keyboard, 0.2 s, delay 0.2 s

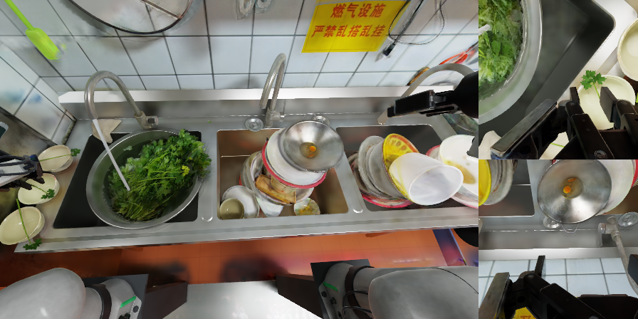R 384 303 302, -5 86 51, -100 -1 -7, 88. L -602 550 224, -8 100 2, -78 -5 -63, 30. Camera 937, 3 87 50, 100 -3 0

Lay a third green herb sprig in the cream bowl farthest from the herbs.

L> d4 r2 w3 x1
